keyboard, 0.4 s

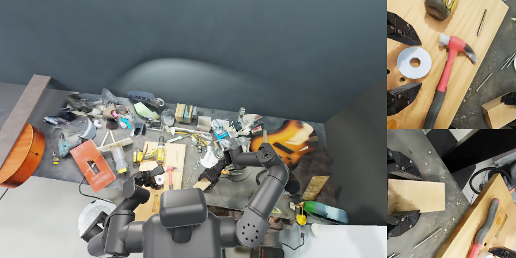R 59 1289 228, -46 79 -41, -66 1 75, 62. L -214 1265 252, 34 93 15, 42 -1 -91, 76. Camera 1308, 0 90 44, 100 0 0

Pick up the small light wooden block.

R> r2 x22 L> r2 w1 z2
